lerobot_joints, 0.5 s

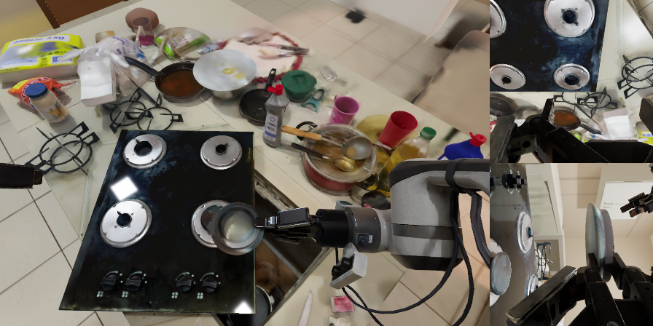R joints -1 -1 7 -159 97 93 -68, 333 -27 250, 1 100 0, 0 0 100, 20. L joints 3 -62 6 -159 1 125 7, 346 375 394, 46 -2 -89, 0 100 -2, 88. Camera 150 0 764, 54 2 -84, 4 -100 0
{"right_j1.pos": -0.7, "right_j2.pos": -0.6, "right_j3.pos": 7.2, "right_j4.pos": -158.5, "right_j5.pos": 97.1, "right_j6.pos": 92.7, "right_j7.pos": -68.0, "right_grip.pos": 23, "left_j1.pos": 3.5, "left_j2.pos": -62.4, "left_j3.pos": 6.0, "left_j4.pos": -159.3, "left_j5.pos": 0.6, "left_j6.pos": 124.7, "left_j7.pos": 7.2, "left_grip.pos": 100}

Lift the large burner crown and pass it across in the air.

{"right_j1.pos": -1.1, "right_j2.pos": -1.1, "right_j3.pos": 8.1, "right_j4.pos": -158.4, "right_j5.pos": 97.1, "right_j6.pos": 93.1, "right_j7.pos": -67.5, "right_grip.pos": 0, "left_j1.pos": 3.1, "left_j2.pos": -61.8, "left_j3.pos": 6.3, "left_j4.pos": -159.2, "left_j5.pos": 0.3, "left_j6.pos": 124.4, "left_j7.pos": 7.4, "left_grip.pos": 100}
